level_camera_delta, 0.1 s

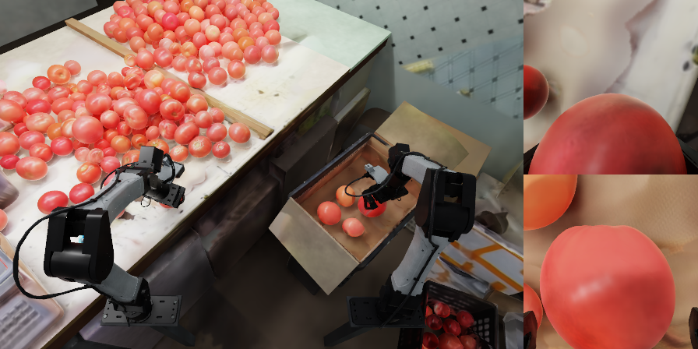R 429 920 524, -3 100 6, 91 1 42, 98. L -274 856 498, 13 93 34, 94 -1 -34, 70. Camera 923, 2 82 57, 100 -2 0

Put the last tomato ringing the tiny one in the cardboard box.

R499488504502500500501 L501482504503500499498
